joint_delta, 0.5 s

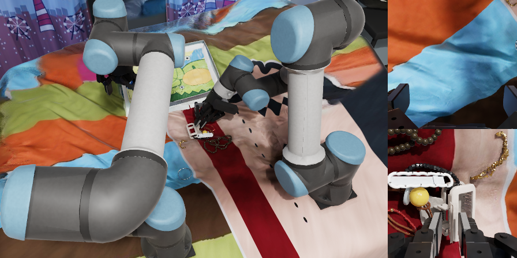R joints -175 -72 135 -158 -59 194, 402 16 33, 2 52 -86, 14 85 51, 16. L joints -203 -117 115 -89 -89 17, 334 284 325, 1 1 -100, -64 -77 -2, 85. Camera -489 377 1104, 61 -23 -76, -35 -94 0

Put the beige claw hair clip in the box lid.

R501498499503500501484
